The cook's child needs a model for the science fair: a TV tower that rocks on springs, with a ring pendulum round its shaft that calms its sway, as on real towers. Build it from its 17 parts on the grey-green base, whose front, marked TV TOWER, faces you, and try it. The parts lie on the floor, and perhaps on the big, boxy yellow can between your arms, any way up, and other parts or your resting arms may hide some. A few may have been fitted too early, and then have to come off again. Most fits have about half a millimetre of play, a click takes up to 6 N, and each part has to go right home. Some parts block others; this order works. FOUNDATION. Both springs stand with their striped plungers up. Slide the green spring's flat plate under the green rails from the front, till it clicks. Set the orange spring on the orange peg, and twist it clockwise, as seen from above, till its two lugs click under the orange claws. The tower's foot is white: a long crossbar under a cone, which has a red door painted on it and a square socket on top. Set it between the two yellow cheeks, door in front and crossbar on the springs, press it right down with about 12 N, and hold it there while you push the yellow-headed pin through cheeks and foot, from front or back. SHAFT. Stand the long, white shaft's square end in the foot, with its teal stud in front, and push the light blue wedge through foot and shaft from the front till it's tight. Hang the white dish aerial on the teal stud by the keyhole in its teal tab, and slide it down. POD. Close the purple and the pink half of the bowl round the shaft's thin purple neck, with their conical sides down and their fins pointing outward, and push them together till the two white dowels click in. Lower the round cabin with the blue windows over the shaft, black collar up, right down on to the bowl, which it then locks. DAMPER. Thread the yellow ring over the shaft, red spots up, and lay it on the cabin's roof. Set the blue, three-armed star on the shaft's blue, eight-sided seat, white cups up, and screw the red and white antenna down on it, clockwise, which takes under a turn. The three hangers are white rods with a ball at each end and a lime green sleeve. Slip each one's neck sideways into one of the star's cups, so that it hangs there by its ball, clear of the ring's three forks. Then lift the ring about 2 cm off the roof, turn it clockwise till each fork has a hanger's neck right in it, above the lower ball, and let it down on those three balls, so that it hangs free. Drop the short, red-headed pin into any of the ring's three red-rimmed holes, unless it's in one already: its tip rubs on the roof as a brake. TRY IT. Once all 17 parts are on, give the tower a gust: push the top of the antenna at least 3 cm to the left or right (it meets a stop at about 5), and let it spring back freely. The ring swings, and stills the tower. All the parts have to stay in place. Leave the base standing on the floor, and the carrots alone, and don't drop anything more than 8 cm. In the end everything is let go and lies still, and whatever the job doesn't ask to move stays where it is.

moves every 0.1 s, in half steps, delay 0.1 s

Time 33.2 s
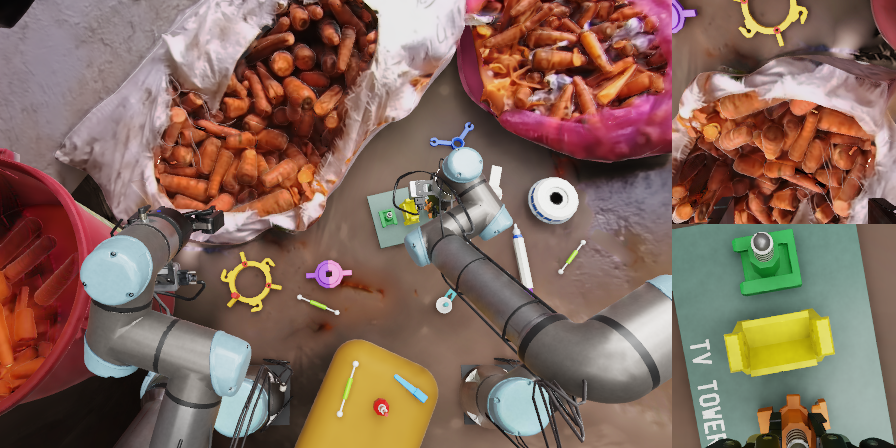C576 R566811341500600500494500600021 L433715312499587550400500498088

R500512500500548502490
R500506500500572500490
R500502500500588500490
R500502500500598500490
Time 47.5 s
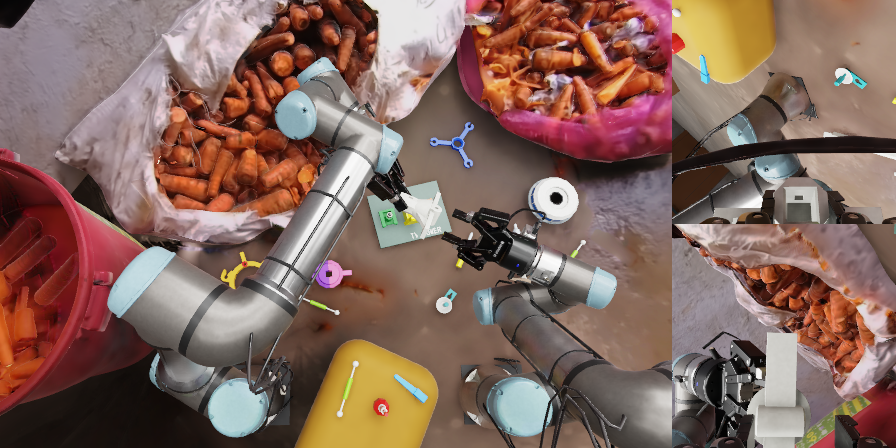C576 R560741311411514542485579441057 L537739322559543432532565569035

R541584474500488438490 L508522508489478530490
R540608476499484422489 L517540516482462553490
R534596477501486433491 L513532513484468544490
R541622474501480414491 L520548521477452565490
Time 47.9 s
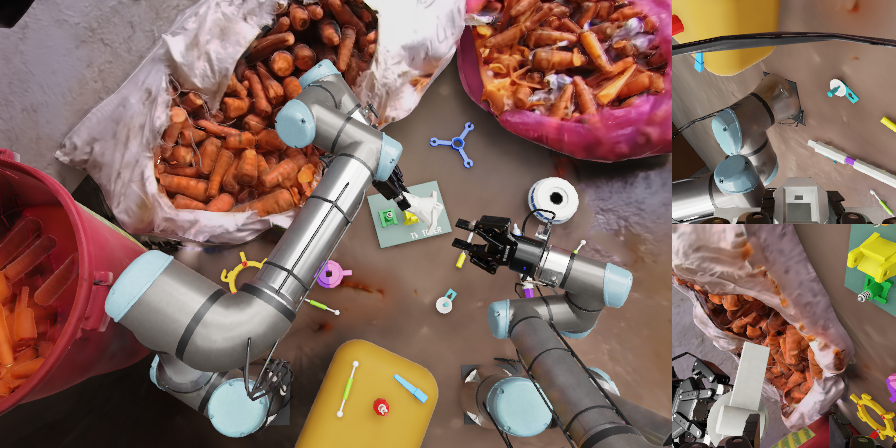C576 R565752309416538538510580441048 L539742323559549436513573567035

R547644472501476396484 L527560527471440582490
R556666470501474377489 L532572532467428599490
R563682467500472365485 L535582537463418611490
R569688466500470356485 L536586539461412616490
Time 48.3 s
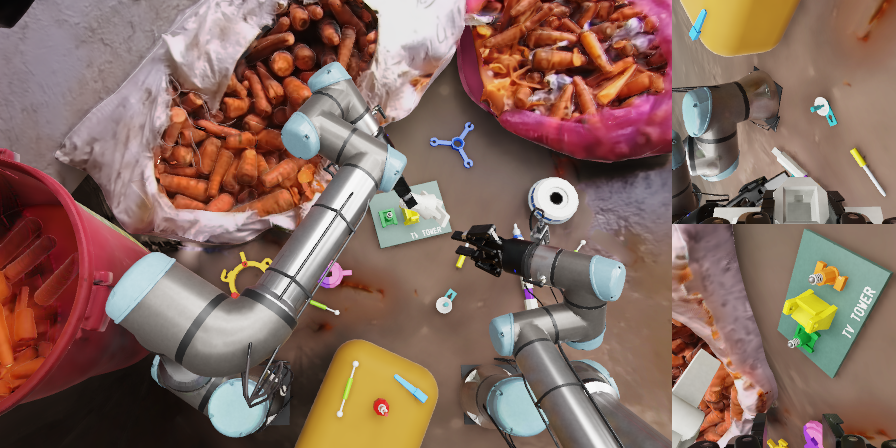C576 R570770306437571531547567443035 L542749326554561443472577557035

R573686469502468357491 L538592539460408622490
R574680472502468357494 L540594542459406626490
R566652478503472376500 L540594542459404628490
R555624484505476397500 L540594542459404628490
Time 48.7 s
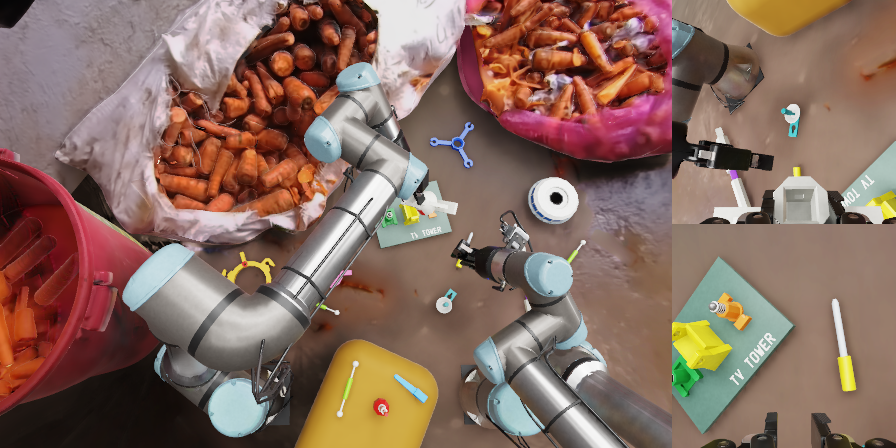C576 R578794302484596525583526451026 L546760331539576448422557525035

R539582492504484427500 L537604537461412618490
R523548497504490456500 L533616534465420609490
R513526499503494476500 L523616524476442581490
R506512499501496488500 L515612516484462554490
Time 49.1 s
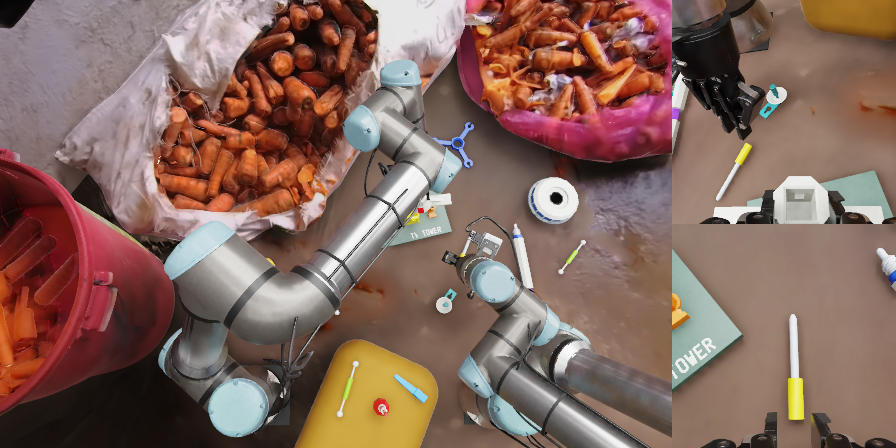C576 R582803301511596526590502457026 L550772335519582446402514486035

R504506499 L508582508491478531490
L503556505496490516490
L502532502499496506490
L500518500
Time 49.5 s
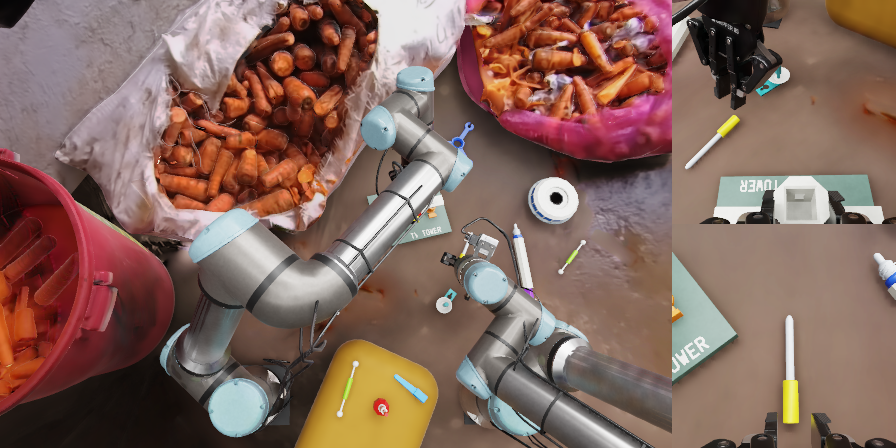C576 R583804301513596526591499458026 L551781336514582445403501477035

L500510500
L500506500
L500504500
hold
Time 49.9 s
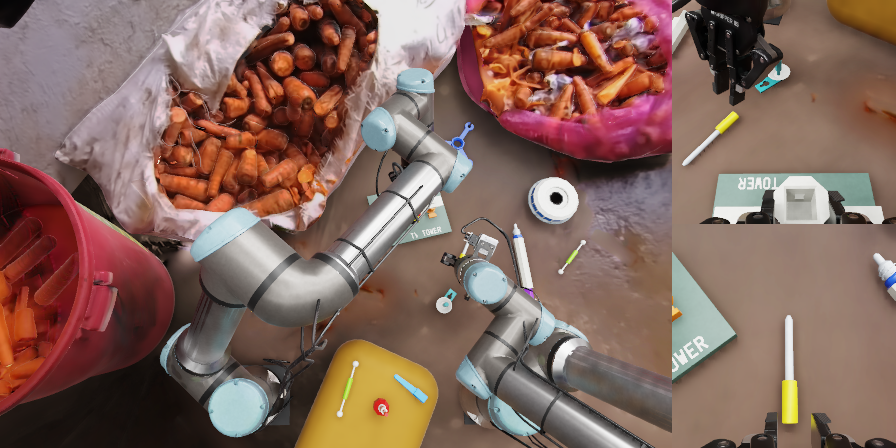C576 R583804301513596526591499458026 L551782336514582445403501477035

hold
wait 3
R503520507
R505542513
R508562518
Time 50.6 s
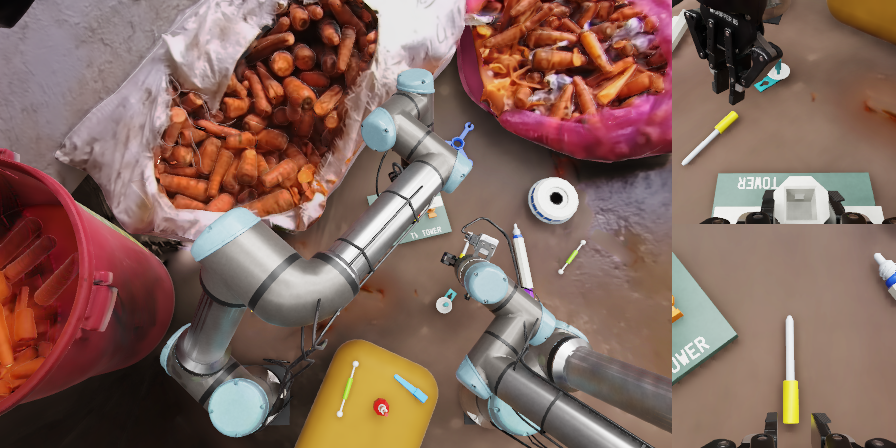C576 R583805301512596527591500458026 L551783336514582445403501477035

R510574521
R510572519
R511564515
R508546510
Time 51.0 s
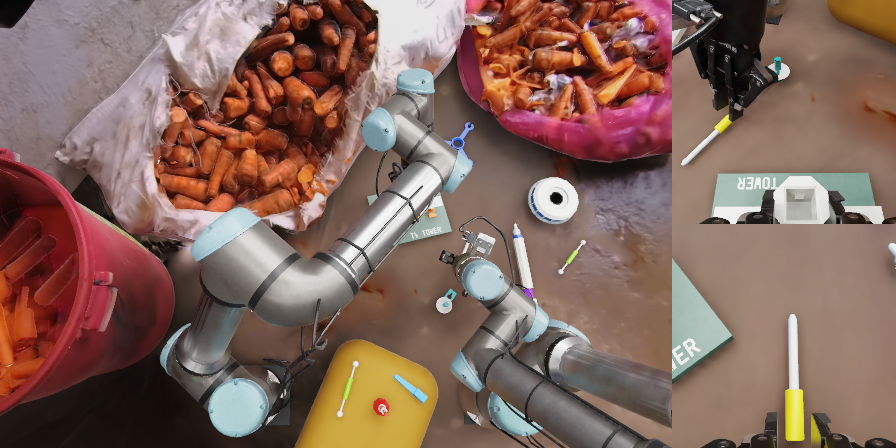C576 R584813304512596527591500458026 L551783336514582445403501477035

R507530506
R503518503500500500474
R502510500500500500474
R502506500500500500474
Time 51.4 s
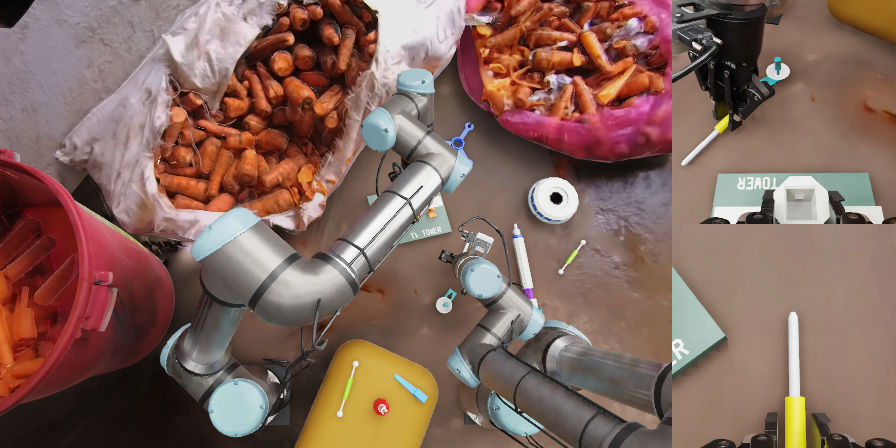C576 R584817305512596527591500458026 L551783336514582445403501477035

R502504498
R502502498500500500485
R502502498500500500486
R502502498500500500486
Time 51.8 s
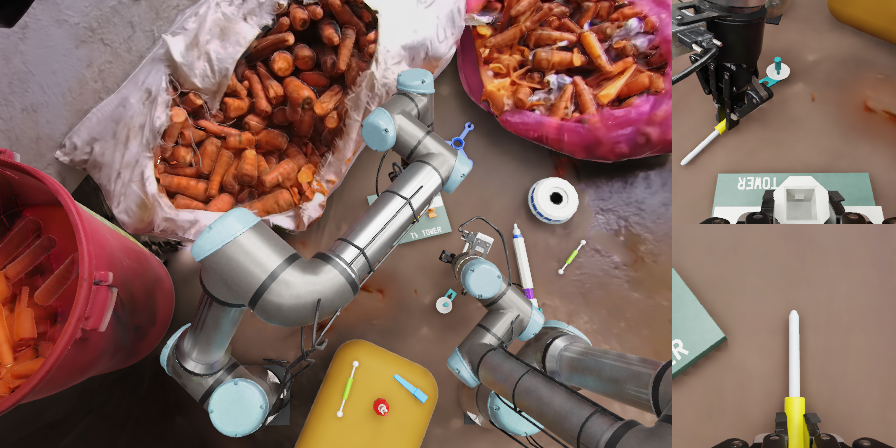C576 R584817305512596527591501458014 L551783336514582445403501477035

R502502498500500500486
hold
hold
hold
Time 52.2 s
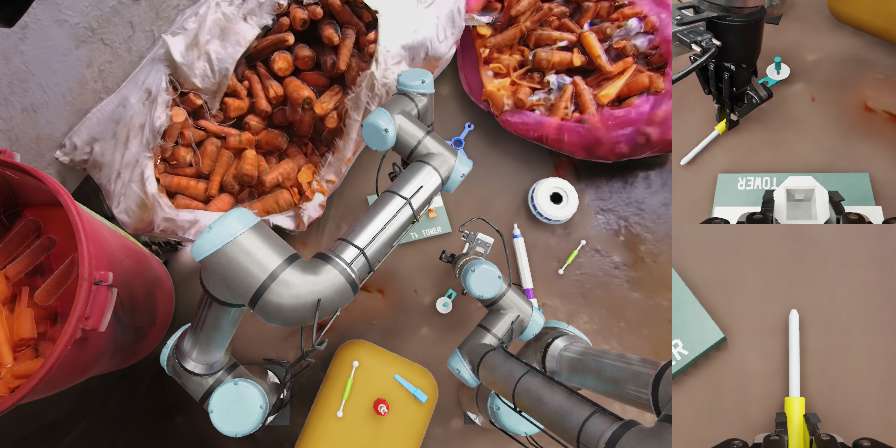C576 R584817305512596527591501458014 L551783336514582445403501477035

hold
R497474497500496498490
R492448498500494498490
R453436498500464498490
R416432500502438500490
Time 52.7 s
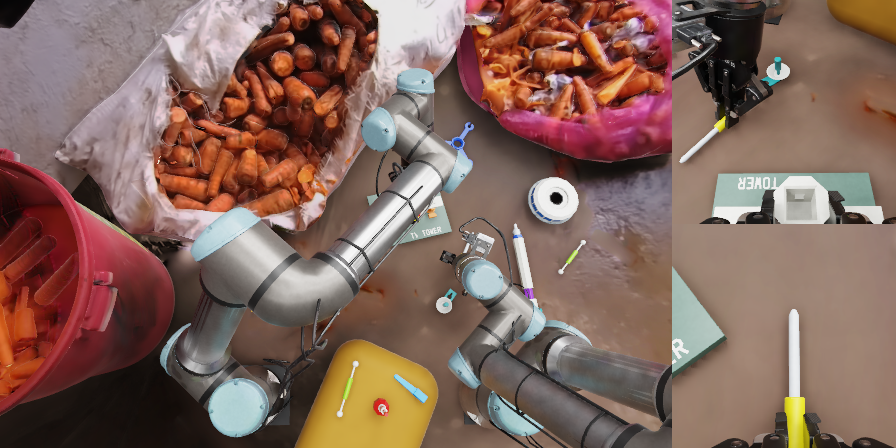C576 R584814305512595527591500460014 L551782336514582445403501477035

R375442499504408501490
R345450496504386501490
R355462508504394501490
R371470518504410501490
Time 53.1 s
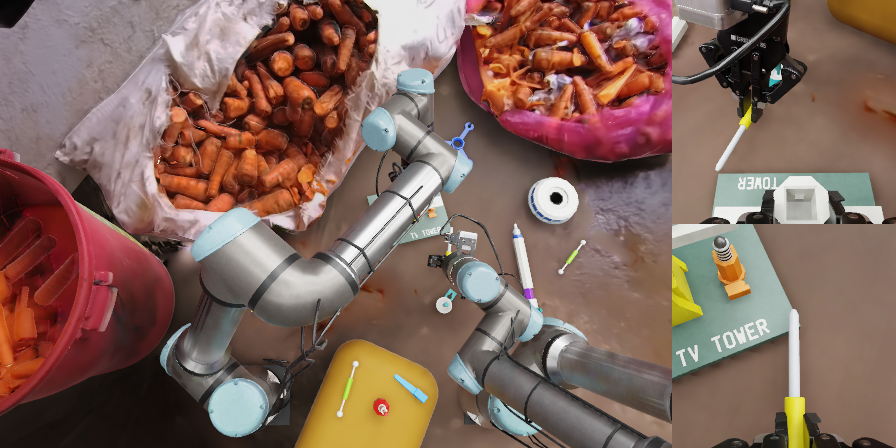C576 R569807305500595531600501497014 L551782336514582445403501477035

R410480519504438501490
R443488516502462500490
R469492509502480500490
R485496505500490500490
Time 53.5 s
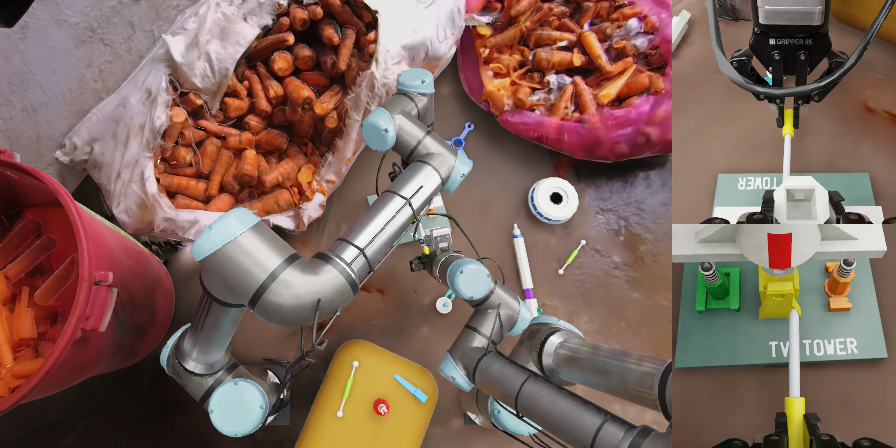C576 R559805307492595531598501522014 L551782336514582445403501477035

R491496502
R496498501
hold
hold
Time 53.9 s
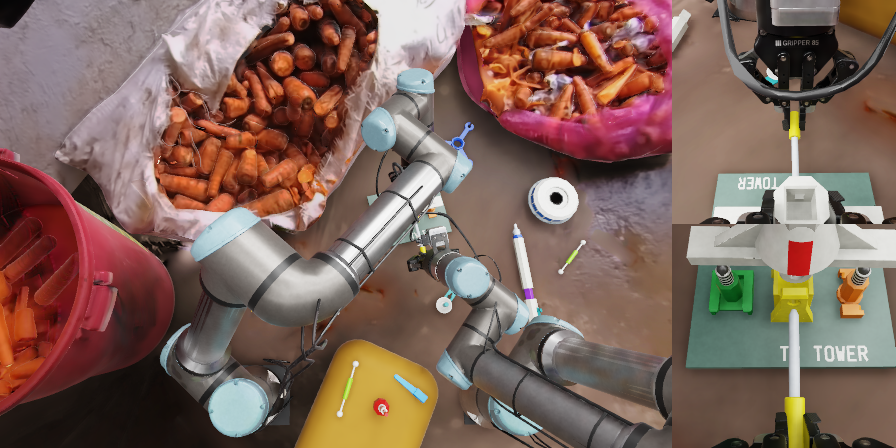C576 R558805307492595531597501524014 L551782336514582445403501477035

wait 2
L497504503500498498490
L494508507499498496490
L495512505
L495516505
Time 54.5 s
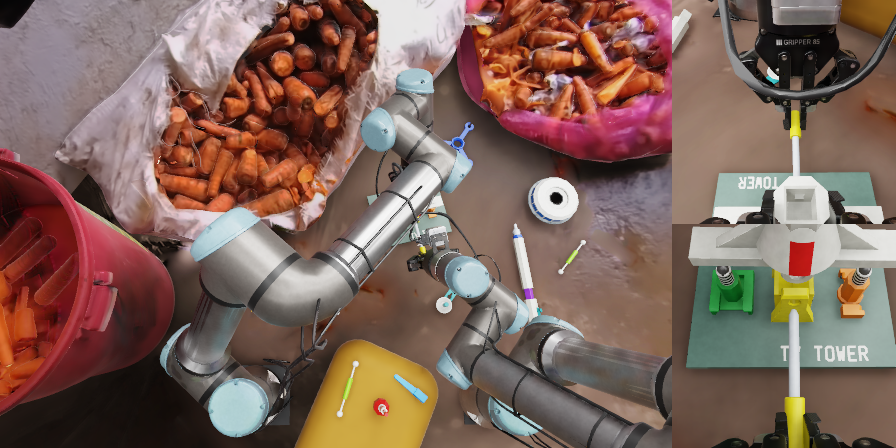C576 R558805307492595530597501524014 L551783337515582445403502476035

L497520503
L498522502
L500524502
L500526500
